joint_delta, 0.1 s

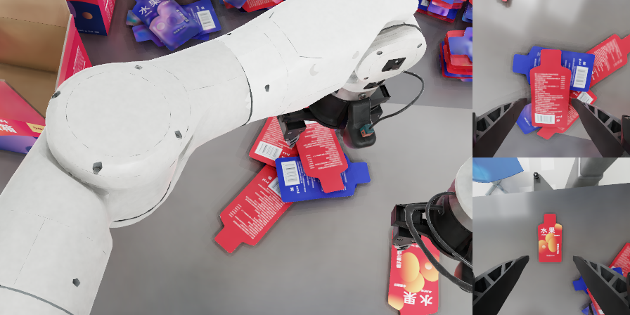R joints 10 -26 -25 -124 -10 -27 73, 294 -200 98, -7 0 -100, 8 100 0, 77. L joints 9 -99 14 -42 2 -17 -81, 464 -59 38, -6 12 -99, -35 93 13, 78. Camera 98 28 787, 39 3 -92, 9 -100 0

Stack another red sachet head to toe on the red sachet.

R500500500500500500500501 L508499504504504498508497
